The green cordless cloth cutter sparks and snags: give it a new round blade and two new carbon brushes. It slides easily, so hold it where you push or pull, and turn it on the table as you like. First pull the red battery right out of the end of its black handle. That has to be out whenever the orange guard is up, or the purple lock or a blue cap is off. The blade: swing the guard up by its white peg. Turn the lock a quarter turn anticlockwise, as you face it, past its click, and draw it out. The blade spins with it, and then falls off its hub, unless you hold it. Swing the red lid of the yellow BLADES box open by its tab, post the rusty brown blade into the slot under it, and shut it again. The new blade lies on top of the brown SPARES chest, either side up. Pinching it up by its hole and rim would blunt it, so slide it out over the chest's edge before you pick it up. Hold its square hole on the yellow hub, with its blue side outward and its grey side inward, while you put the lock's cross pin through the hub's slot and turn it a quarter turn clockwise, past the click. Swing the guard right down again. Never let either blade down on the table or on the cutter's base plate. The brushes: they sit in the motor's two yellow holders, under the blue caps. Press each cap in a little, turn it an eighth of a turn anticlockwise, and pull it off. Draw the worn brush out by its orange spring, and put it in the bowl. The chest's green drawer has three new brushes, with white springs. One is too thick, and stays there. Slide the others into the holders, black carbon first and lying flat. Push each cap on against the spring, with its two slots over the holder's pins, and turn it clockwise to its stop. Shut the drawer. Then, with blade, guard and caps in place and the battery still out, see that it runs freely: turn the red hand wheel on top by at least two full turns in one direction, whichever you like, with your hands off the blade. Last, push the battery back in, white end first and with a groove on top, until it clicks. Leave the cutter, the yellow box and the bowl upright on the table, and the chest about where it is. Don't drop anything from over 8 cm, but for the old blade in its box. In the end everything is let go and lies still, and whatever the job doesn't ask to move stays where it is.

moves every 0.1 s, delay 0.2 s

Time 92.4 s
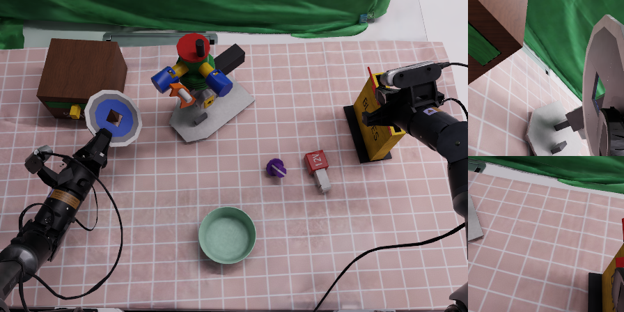C569 R572674351476563574595500531000 L443688336531516594562422492003

R512518508 L532513473507516518498
R526503509 L534514473507517518498
R537495509 L534513477507517518498
R541494510 L535514480507517518498
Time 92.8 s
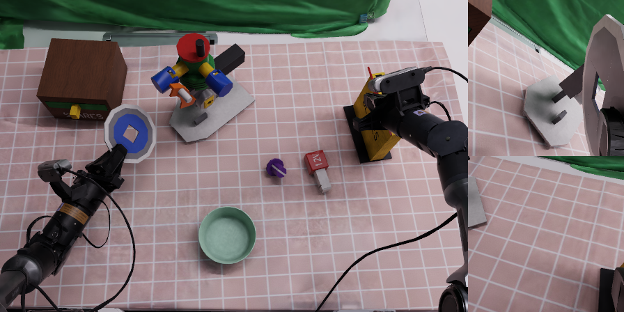C569 R572682353473564572594500535000 L451691329542515590572435477003

R539506510500500499500 L534514488507517517498
R536516509 L534514494507517517498
R527524508 L536514505508516517498
R519528507 L538512514509516517498
